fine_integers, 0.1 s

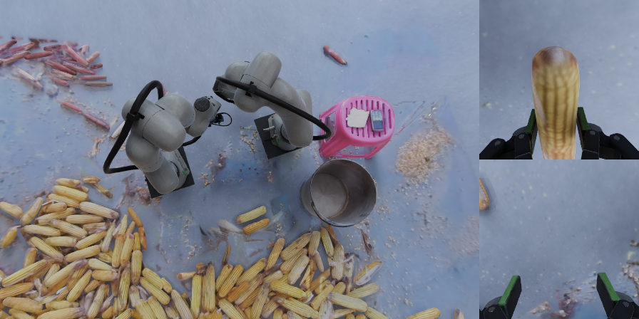R -210 -48 129, -5 2 -100, 13 99 2, 86. L -332 195 78, -1 2 -100, -98 -22 0, 45. Camera 307 -56 1672, -18 6 -98, 32 95 0
-20997,-4827,12906,-2014,-30854,-288,8560,-33154,19527,7831,-24443,19568,243,4487

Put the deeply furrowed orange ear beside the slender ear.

-23638,-7458,12284,-962,-31227,22,8526,-32943,19492,9030,-24450,19659,33,455
